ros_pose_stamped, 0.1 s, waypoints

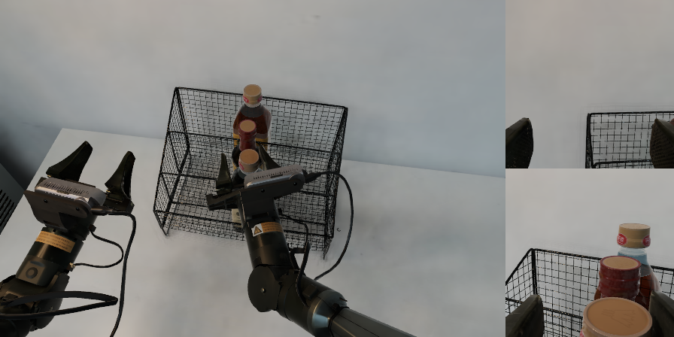R 409 46 276, 93 36 3, 36 -93 3, 58. L 347 247 321, 98 -13 12, -14 -99 0, 65. Camera 23 -25 781, 58 8 -81, 14 -99 0
right_pose: {position: {x: 0.4087, y: 0.0460, z: 0.2756}, orientation: {x: -0.681, y: -0.141, z: -0.709, w: 0.121}}
right_gripper: {position: 0.0585}
left_pose: {position: {x: 0.3474, y: 0.2470, z: 0.3213}, orientation: {x: 0.663, y: -0.044, z: 0.745, w: 0.052}}
left_gripper: {position: 0.0653}

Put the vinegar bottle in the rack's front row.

right_pose: {position: {x: 0.4074, y: 0.0470, z: 0.2786}, orientation: {x: -0.681, y: -0.141, z: -0.708, w: 0.125}}
right_gripper: {position: 0.0655}
left_pose: {position: {x: 0.3476, y: 0.2470, z: 0.3213}, orientation: {x: 0.659, y: -0.048, z: 0.749, w: 0.050}}
left_gripper: {position: 0.0661}
